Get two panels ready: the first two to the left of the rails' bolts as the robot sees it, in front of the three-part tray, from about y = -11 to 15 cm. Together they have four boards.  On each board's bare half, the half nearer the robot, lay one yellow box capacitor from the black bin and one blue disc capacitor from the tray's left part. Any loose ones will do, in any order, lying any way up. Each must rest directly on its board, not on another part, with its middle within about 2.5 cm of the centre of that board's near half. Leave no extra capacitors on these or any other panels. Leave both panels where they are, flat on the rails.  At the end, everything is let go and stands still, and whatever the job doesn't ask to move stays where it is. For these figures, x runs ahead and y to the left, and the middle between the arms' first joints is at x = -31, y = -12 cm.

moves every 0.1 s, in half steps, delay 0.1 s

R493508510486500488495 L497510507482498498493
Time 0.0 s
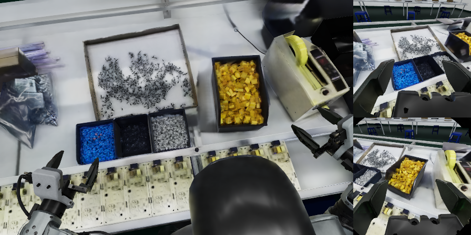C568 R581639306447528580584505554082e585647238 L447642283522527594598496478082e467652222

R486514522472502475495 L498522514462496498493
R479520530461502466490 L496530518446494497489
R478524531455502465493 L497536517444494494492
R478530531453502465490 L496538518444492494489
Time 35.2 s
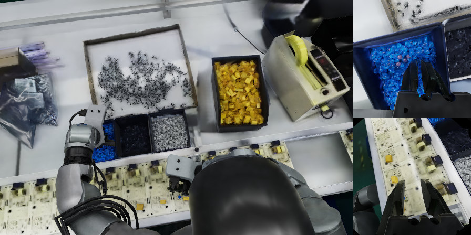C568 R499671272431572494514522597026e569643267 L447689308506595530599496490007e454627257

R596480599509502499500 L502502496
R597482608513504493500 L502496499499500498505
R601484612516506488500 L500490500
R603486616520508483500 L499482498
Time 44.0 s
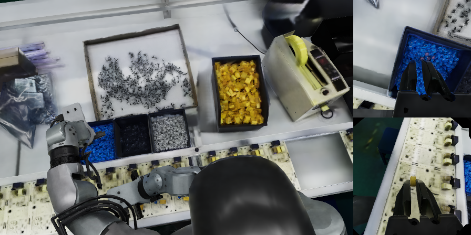C568 R462674256432569475464498593008e539638268 L435683307485595527591503542010e453624257

R489516485 L497494507
R494504485 L497494507
R494498482 L499494506
R495496479498496504493 L501496504
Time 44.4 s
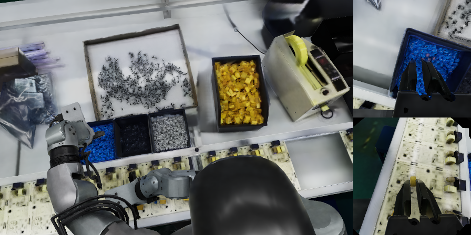C568 R462676257432569476465497593008e537639266 L435683307484595527591503542010e453624257

R496496481 L502498503
R495494479 L502498503
R495494486
R499496491
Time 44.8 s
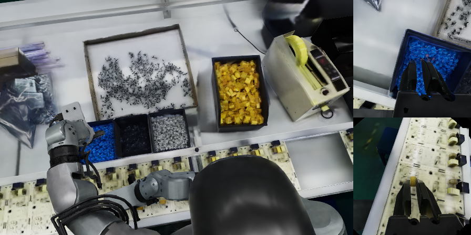C568 R461676255431568475464498593008e537639265 L435683307484595527591503542010e453624257

R498498494
hold
hold
hold
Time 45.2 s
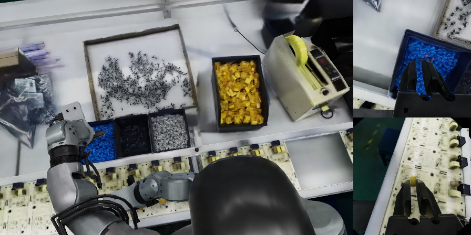C568 R461676254431568474463498593008e537639265 L435683307484595527591503542010e453624257

R501502502499500498515 L500510500
R500500500499500498515 L500522500
R500500500500500500512 L496530498
L493534493
R505486504 L491528491
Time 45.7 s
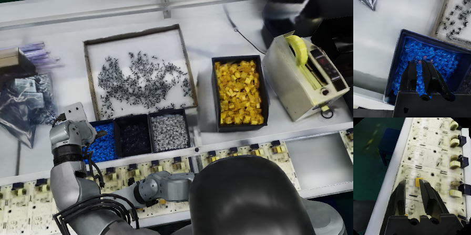C568 R461676254431568474463498593022e537639265 L436686308485595528591502541010e454625258

R511472505 L491522491
R533454515 L494516492
R554442523 L497514490
R586438534499498498510 L497510490
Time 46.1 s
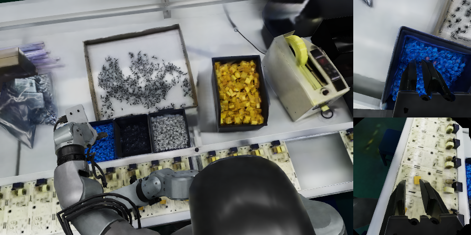C568 R466670257431568475464497593022e542639269 L435689308485595528591502542010e455626259

R608438538497494500510 L498508494
R627448547497496500515 L498504494498500501489
R628448541495494504510 L497504492498500501489
R620452540498496504514 L502504496499500498495
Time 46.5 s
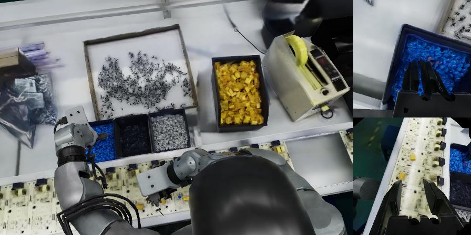C568 R487662265433569473462499593040e559636275 L435689307483594528591504541006e455627258

R610452539499496506509 L501504494499500498495
R593460534499498506505 L499504496499498498495
R583466534 L499504496
R564470528501502504500 L500498497497500500506
